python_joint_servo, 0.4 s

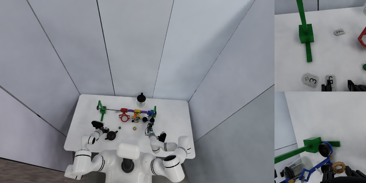R joints 34 96 -170 -96 -18 64 -148, 382 -151 78, 73 9 -68, -69 17 -71, 32. L joints 11 -113 102 106 -22 -59 3, 332 248 65, 53 -13 -84, -20 -98 2, 39. Camera -103 -35 1409, 54 1 -84, 6 -100 3
right.servo_j([0.593, 1.675, -2.959, -1.679, -0.319, 1.122, -2.576])
right.gripper.move(0.032)
left.servo_j([0.200, -1.967, 1.783, 1.851, -0.391, -1.035, 0.053])
left.gripper.move(0.039)

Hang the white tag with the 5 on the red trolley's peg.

right.servo_j([0.545, 1.699, -3.047, -1.647, -0.507, 1.171, -2.722])
right.gripper.move(0.000)
left.servo_j([0.127, -1.937, 1.793, 1.782, -0.376, -1.057, -0.004])
left.gripper.move(0.040)
